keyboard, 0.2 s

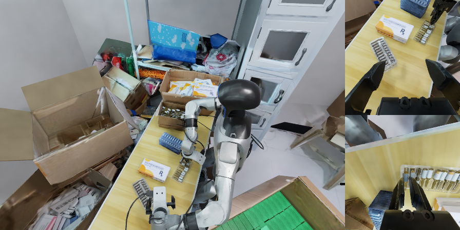R 88 893 483, 9 99 8, -48 12 -87, 9. L -46 806 256, -2 69 72, 100 -2 5, 82. Camera 920, 0 74 68, 100 0 0

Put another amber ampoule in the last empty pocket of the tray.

R> x5
